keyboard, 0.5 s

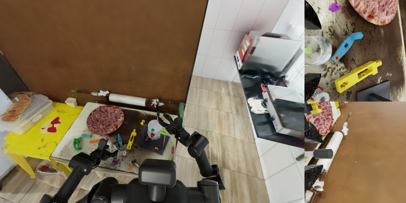R 86 873 654, -55 18 82, 83 1 56, 40. L -304 1136 521, 31 71 63, 90 0 -44, 80. Camera 1207, 1 73 68, 100 -2 0

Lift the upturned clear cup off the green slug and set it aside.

R> x1 L> d1 f1 x6
